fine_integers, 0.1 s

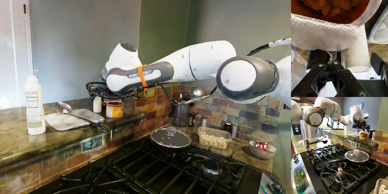R 937 -18 244, 67 -5 -74, 7 100 -1, 53. Camera 225 481 447, 61 -77 -21, -77 -63 8
93659,-1782,24431,839,24090,-431,5333

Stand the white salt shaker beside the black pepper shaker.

92544,-1731,27085,830,24093,-407,5233
